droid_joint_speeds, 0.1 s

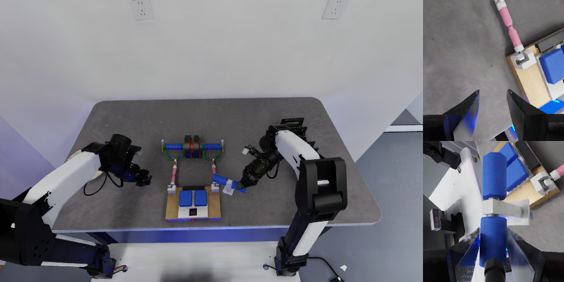R joints 7 98 73 -87 -47 -59, 221 -152 155, -35 70 -62, 66 -29 -70, 28. L joints -11 81 59 -55 16 9, 265 195 117, 14 -32 -94, -40 -88 25, 32. Camera -126 -53 815, 64 -1 -76, -1 -100 0

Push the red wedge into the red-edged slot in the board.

[0.44, 0.06, 0.23, -0.05, -0.03, 0.12, 1.00, 0.18, 0.03, 0.07, -0.09, -0.05, -0.20, 0.64]
